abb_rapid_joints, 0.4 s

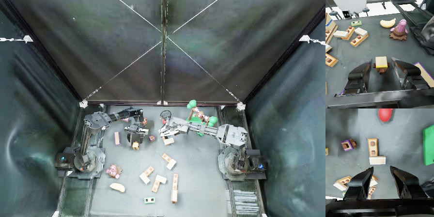R joints -22 19 -2 0 72 48, 156 -58 98, 0 -1 -100, 36 -93 1, 45. L joints 43 30 10 -35 100 149, 102 172 64, -86 11 -50, 13 99 0, 51. Camera -223 8 1241, 45 -1 -89, 1 -100 2
T_ROB_R: MoveAbsJ [-22.1,19.4,-2.1,0.2,72.1,48.0], vmax, fine, tool0;
T_ROB_R: g_MoveTo 45.1;
T_ROB_L: MoveAbsJ [42.6,30.1,10.0,-35.4,99.7,148.7], vmax, fine, tool0;
T_ROB_L: g_MoveTo 50.8;

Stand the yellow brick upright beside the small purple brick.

T_ROB_R: g_MoveTo 46.8;
T_ROB_L: g_MoveTo 11.2;
